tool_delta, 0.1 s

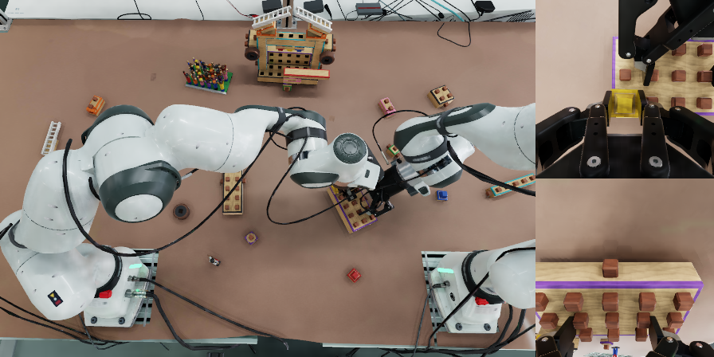R 268 991 259, -65 71 -28, 42 3 -91, 78. L 220 967 307, 15 99 7, 44 0 -90, 30. Camera 1044, -1 95 33, 100 1 0

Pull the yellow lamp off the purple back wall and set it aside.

R508505516497501502460 L493500509500499500470
